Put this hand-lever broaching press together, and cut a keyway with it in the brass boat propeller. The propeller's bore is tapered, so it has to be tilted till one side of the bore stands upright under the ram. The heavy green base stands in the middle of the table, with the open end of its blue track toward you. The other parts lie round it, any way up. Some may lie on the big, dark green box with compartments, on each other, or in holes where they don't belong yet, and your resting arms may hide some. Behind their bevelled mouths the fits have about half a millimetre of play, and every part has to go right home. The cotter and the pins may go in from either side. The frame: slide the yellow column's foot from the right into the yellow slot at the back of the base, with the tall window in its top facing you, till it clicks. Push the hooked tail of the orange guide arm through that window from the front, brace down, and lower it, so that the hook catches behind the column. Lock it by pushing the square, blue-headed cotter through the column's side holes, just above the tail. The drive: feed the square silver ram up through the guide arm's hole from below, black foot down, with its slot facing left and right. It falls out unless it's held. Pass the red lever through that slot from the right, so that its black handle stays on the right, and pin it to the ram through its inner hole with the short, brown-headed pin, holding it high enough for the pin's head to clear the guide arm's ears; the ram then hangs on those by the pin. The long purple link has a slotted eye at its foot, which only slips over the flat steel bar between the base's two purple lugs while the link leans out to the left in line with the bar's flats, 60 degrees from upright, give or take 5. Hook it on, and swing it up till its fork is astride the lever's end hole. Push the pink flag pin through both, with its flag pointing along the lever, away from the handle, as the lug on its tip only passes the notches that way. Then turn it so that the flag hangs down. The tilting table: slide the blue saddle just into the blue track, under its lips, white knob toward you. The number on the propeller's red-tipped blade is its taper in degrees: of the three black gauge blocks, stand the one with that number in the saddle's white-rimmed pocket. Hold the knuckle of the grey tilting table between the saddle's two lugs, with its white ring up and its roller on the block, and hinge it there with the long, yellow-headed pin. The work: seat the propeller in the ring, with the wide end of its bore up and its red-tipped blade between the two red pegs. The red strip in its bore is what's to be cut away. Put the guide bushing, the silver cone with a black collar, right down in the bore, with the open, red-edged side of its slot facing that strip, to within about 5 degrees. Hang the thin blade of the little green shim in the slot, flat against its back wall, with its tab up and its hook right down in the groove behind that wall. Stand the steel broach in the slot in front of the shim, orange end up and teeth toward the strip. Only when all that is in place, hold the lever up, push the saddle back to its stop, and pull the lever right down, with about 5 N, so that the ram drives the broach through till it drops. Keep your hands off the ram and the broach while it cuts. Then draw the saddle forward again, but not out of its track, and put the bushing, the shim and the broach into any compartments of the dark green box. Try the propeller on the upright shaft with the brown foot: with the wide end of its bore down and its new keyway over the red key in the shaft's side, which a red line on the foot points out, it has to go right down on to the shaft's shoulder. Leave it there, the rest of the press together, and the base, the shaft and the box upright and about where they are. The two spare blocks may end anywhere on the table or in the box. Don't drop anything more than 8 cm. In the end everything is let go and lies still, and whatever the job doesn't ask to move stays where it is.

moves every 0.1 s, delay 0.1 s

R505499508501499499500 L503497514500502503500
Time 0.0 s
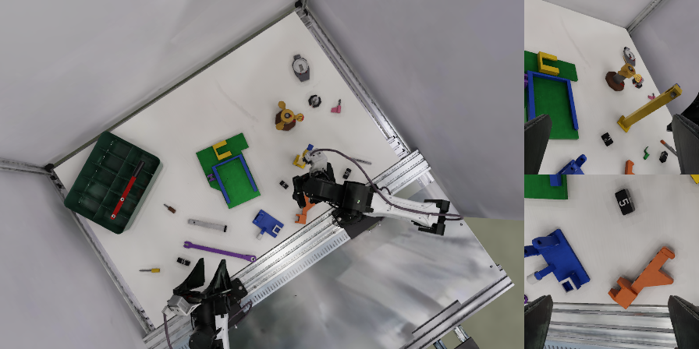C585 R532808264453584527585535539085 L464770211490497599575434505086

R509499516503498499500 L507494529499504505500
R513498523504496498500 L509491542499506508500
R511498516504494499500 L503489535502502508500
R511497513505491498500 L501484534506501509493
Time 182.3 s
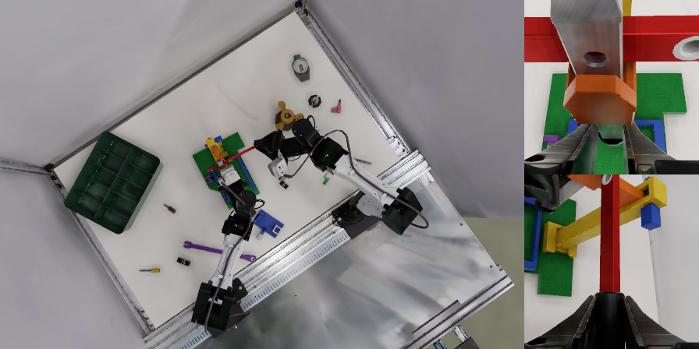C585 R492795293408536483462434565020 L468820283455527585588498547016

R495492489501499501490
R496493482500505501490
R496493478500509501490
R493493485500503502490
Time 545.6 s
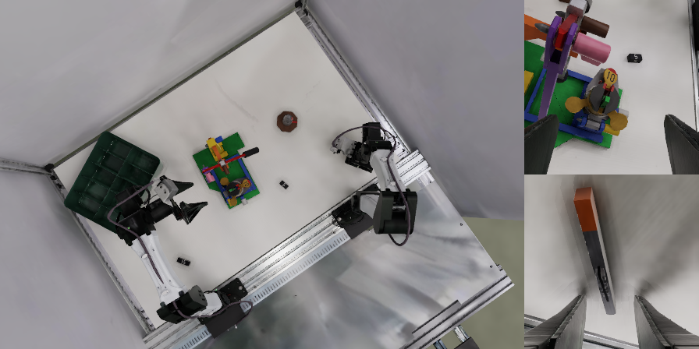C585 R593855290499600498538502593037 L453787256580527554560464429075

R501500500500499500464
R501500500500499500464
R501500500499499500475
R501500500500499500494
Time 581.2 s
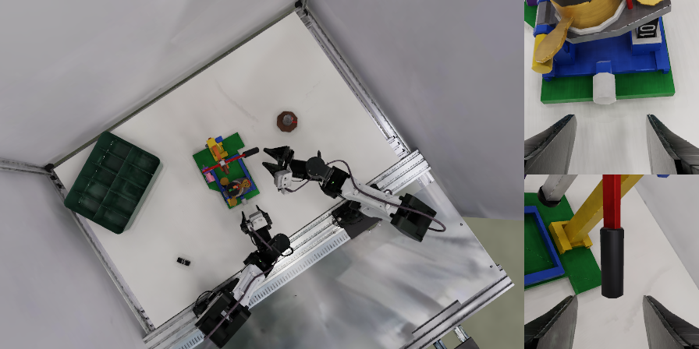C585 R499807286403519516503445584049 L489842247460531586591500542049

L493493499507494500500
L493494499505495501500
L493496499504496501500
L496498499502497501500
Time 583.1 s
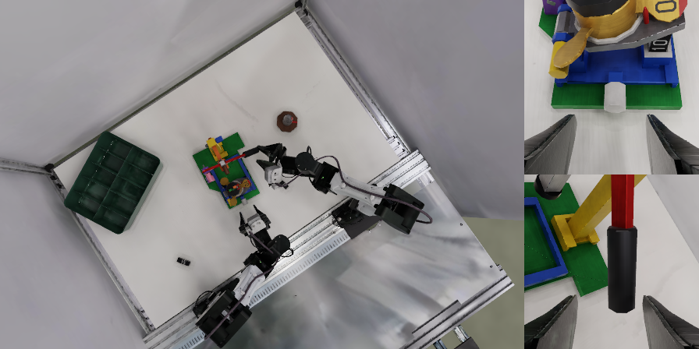C585 R493814289404525515500448585049 L487840247454525585588498547049

R486488504503499505500
R485488504503499505500
R485490505503499505500
R487489504503500505500
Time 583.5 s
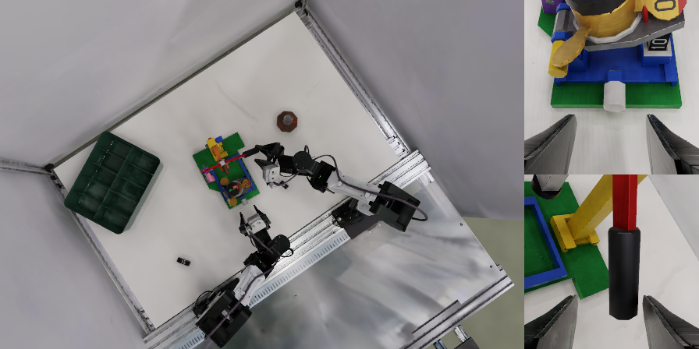C585 R491816290404525515500448585049 L487840247455525586588498547049

R488486503503500505500
R490483502504499506500
R490483502503499505500
R490484502503499505500
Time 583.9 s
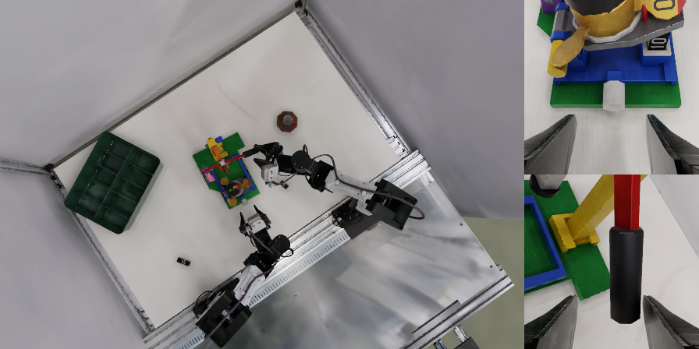C585 R491817291404525515500447585049 L487840247455526586588498547049

R491485501503499504500
R492487501503499504500
R495493499502499503500
R497497498
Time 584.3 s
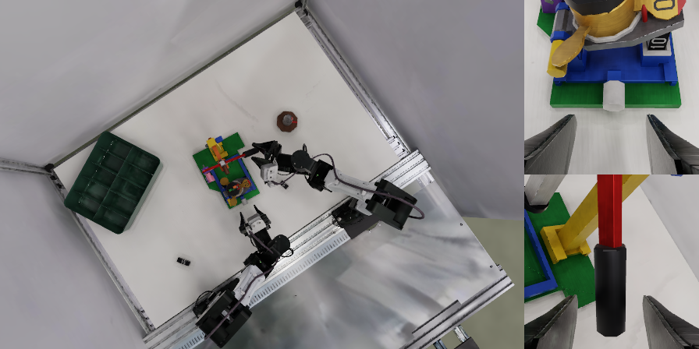C585 R489813291403521516502446584049 L487840247455526586588498547049

R499500498
hold
hold
hold
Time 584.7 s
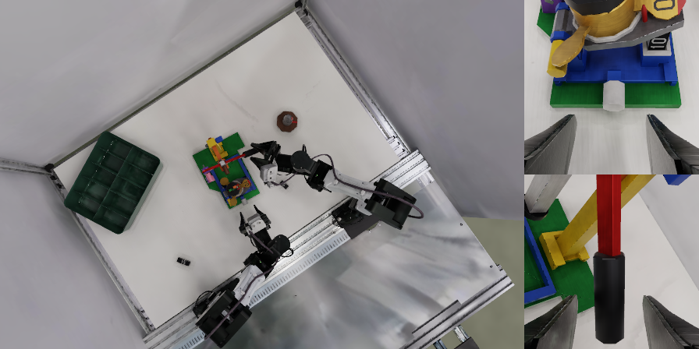C585 R488812291403520515502445584049 L487840247455526586588498547049

R501501500500500499460
R501501500500500499460
R501501500500500499461
R501501500500500499481
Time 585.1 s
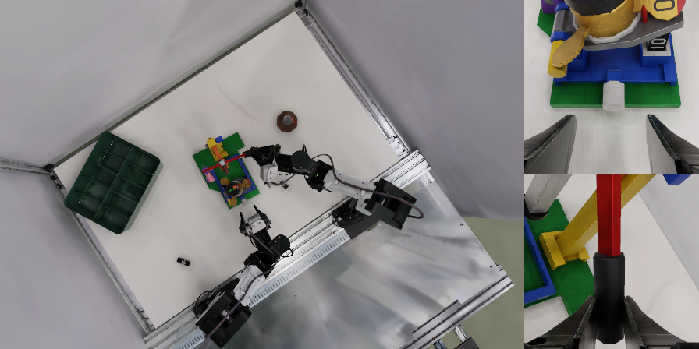C585 R488812291403520515502445584020 L487840247455525586588498547049

R501501500500500499481
R500501500500500499481
hold
hold
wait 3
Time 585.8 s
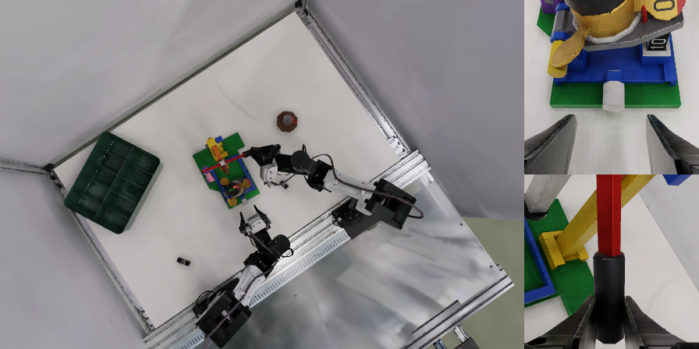C585 R488812291403520515502445583020 L487840247455525586588498547049

R501502500
R501502500
hold
R501502500
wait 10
R502500499
R503499498
R506490500502501495490
R508482501506501491490
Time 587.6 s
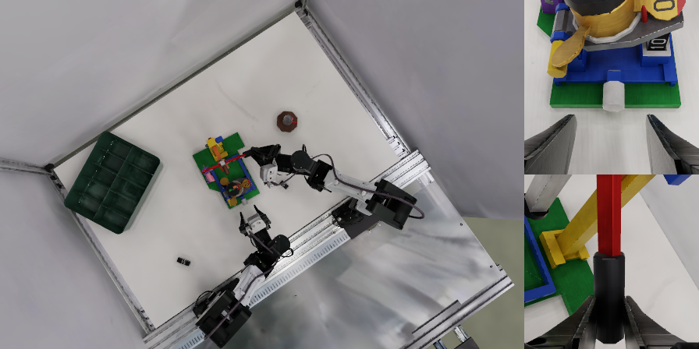C585 R489812291403521515502445584020 L487840247455525586588498547049

R510475502508501487490
R510471502510500485490
R509470502511499485490
R510469502511498484490
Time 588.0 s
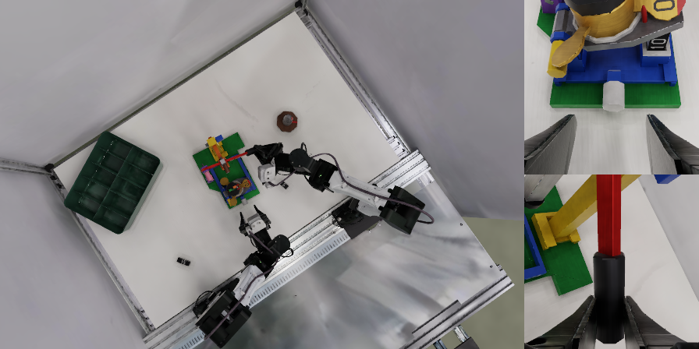C585 R491807292407532519496442581020 L487840247455525586588498547049

R510468501513498484490
R510466501514497483490
R509469500514497482490
R508471501514497481490
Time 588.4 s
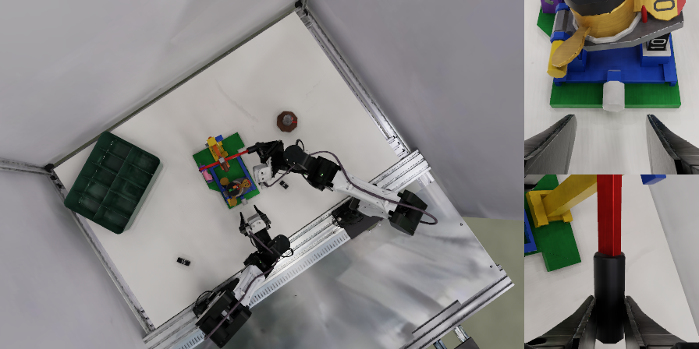C585 R492800293414546521487439578020 L487840247455525586588498547049

R506470501515496481490
R506469501515496481490
R505469500514496481490
R505468500514496481490
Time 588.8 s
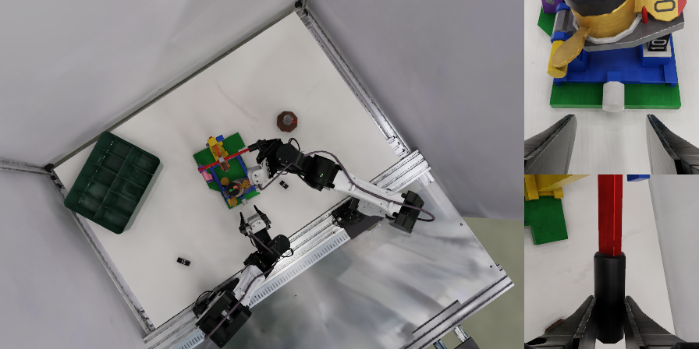C585 R493792293422557525476436573020 L487840247455525586588498547049

R505467499514496481490
R504470499513497481490
R502472500511499482490
R502471497512497481490
